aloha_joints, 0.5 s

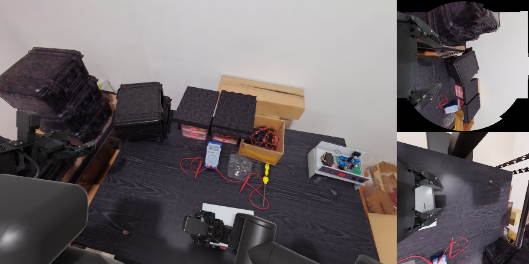R joints 27 -97 23 -140 -22 19 12, 222 -200 51, 15 48 -86, 99 -4 15, 65. L joints 1 48 21 -154 130 63 83, 369 225 327, 81 -11 -58, -15 -99 -2, 108. Camera 89 -242 861, 58 13 -81, 21 -98 0
[0.021, 0.836, 0.358, -2.681, 2.274, 1.097, 1.445, 1.00, 0.477, -1.689, 0.400, -2.447, -0.391, 0.336, 0.204, 0.60]

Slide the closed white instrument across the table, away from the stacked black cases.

[0.021, 0.836, 0.358, -2.681, 2.274, 1.097, 1.445, 1.00, 0.452, -1.987, 0.637, -2.273, -0.333, -0.018, 0.047, 0.59]
